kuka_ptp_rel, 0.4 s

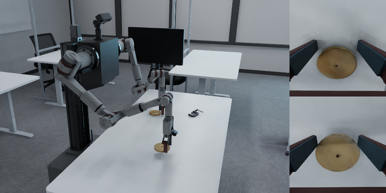R joints 144 -86 -91 -62 3 116 -2, 592 -322 41, 1 0 -100, 1 -100 0, 77. L joints -102 -85 135 -120 -14 124 -81, 383 239 7, 0 0 -100, 49 -87 0, 77. Camera 954 -1671 865, -33 88 -34, 94 35 0

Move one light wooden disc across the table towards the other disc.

R: GRIP(66.3)
L: PTP_REL {A1 2.25, A2 -1.74, A3 -2.18, A4 -0.92, A5 3.31, A6 0.90, A7 -4.08}
L: GRIP(77.8)
